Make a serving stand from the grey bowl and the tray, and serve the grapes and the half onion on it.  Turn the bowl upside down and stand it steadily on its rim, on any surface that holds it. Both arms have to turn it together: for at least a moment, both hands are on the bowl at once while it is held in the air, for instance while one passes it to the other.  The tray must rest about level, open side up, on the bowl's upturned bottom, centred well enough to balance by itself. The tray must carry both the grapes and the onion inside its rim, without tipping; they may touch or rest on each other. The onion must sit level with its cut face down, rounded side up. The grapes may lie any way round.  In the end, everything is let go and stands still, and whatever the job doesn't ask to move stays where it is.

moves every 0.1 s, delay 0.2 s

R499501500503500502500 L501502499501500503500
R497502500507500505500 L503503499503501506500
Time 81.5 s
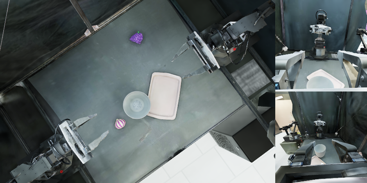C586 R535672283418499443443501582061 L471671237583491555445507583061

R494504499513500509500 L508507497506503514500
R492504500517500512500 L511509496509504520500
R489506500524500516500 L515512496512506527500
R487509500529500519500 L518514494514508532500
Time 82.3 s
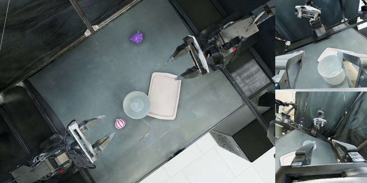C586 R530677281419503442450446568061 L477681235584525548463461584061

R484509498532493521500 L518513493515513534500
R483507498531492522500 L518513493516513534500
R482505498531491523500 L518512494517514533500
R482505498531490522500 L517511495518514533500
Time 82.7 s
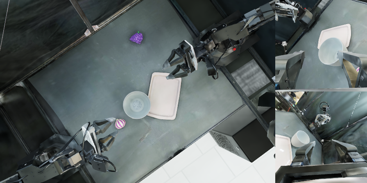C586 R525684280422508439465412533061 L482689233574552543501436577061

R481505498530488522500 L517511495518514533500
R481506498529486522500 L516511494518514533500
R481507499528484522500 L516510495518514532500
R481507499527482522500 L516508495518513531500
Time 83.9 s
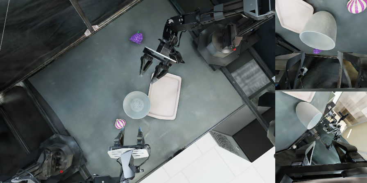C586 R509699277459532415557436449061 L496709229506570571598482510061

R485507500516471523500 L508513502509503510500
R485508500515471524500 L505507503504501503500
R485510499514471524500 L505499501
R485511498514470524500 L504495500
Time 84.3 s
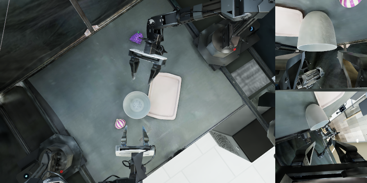C586 R504704276480542412587466465061 L498718230495558581600505503061

R489513495512474520500 L503492500501500497500
R491515493509478517500 L503492500501500497500
R493511494505488511500 L503492500501500497500
R495506495502495507500 L503492500500500497500
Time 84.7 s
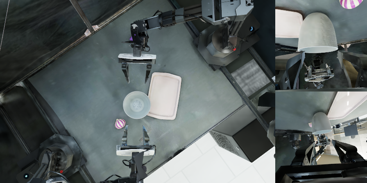C586 R500712275499554416600493494061 L498719230495558582600506502061

R496498497500499504500 L502493500500499497500
R495492499500500504500 L503492500501499497500
R496489499500500504500 L502492499500499497500
R496489500500501504500 L502492500500499497500
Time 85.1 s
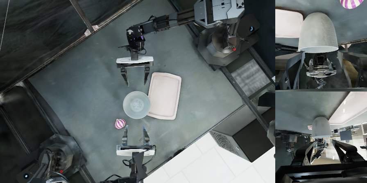C586 R500717274503556417600497501061 L499719230495558582600506502061

R496488500500500504500 L503491500500499496500
R496489499500500504500 L503491500501500496500
R497489499500500504500 L502491500501499497500
R496488499499501504500 L502492500501499497500
R496489499499501504500 L502491500500499497500
R496488499499500504500 L502492499500499497500
R497489500500500503500 L502491500500499497500
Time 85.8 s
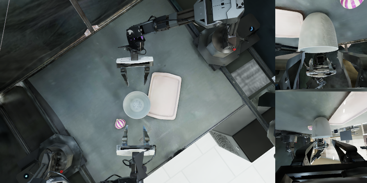C586 R500718274502557418600498501061 L499719230495558582600506502061

R497489500500500503500 L503491500500500497500
R497489500500500503500 L503491499500500497500
R497489499499501503500 L502491500501499497500
R496488499499501504500 L502491500501499497500
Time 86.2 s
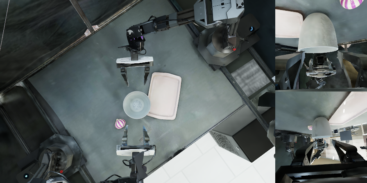C586 R500718274503557418600498502061 L499719230495558581600506502061

R496489499500501503500 L502491500501499497500
R496489500500501503500 L503491500500500497500
R497489500500500503500 L503492500500500497500
R497494498499500503500 L503496501501500497500
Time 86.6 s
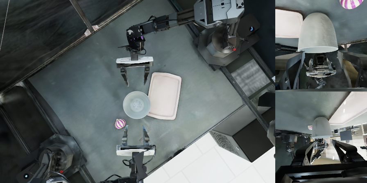C586 R500718274502557418600498501061 L499719230495558582600506502061

R497498497499501504500 L503500503501499497500
R498510494499501503500 L502511508
R500522492 L502520512
R501520486 L500519519
R501514481 L500515523
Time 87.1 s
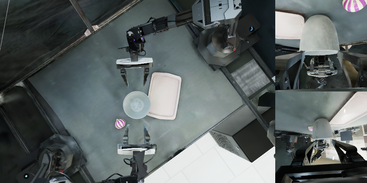C586 R499722273502556417600499501061 L500723231495558582600505502061

R501503479 L499505523
R500496479 L499499521
R499493485 L499495516
R500491487 L498495513
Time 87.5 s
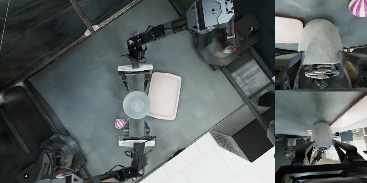C586 R500729267502556417600498501061 L500729238495558581600505502061

R500487485 L498489515
R501482483 L497485517
R500468484500499501500 L497470517501499496500
R500452483499499499500 L498455516502498493500
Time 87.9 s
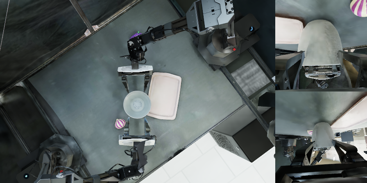C586 R500729267501557418600498500061 L500730238496558581600505501062

R497438486497499490500 L497445518504498481500
R495431488495499481500 L495442521505497471500
R494437491492500475500 L494449524508496465500
R494449494491501473500 L494458526510496464500
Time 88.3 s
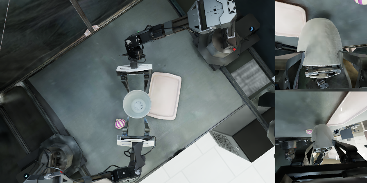C586 R500722267510557419598483500061 L500720239503559581600494501062

R494463495489503472500 L492468528512494466500
R494471496488505472500 L491472528513493466500
R495478496487507472500 L490477527513491467500
R496482496488509472500 L490481526514490468500
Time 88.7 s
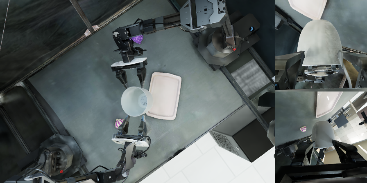C586 R498710270526543413585447499061 L500711242522547585589454502062

R496485497488511472500 L490485526514488469500
R497488498489512472500 L489487525514486469500
R499490497490513472500 L489487525512484469500
R499491498491514472500 L488488524511483469500
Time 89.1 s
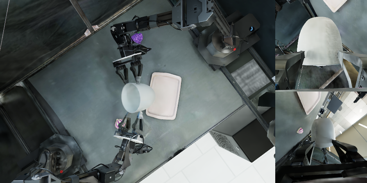C586 R496708274525520405560420499061 L499709246529527592564423503062

R499490498493515472500 L488488524509481468500
R499490498494516472500 L488488523508480468500
R500489498496517473500 L488488523507479469500
R501486499498517474500 L489487522505479468500
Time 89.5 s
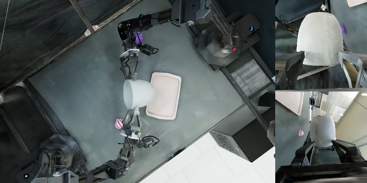C586 R494709277510504401526403499061 L497709250520510598533406503062

R501485498501517474500 L488486522503479467500
R501484499502517474500 L487487522502478467500
R502484499504517475500 L487489522500478467500
R502484499505516475500 L486490522498479467500
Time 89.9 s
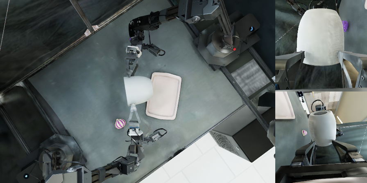C586 R492710281486502401488401499061 L496709254502503600498400503062

R502483499507515475500 L486491523497480467500
R502482499508514475500 L486491523496480467500
R502482498509512476500 L487492522494482467500
R502481497509511476500 L487492522493483467500
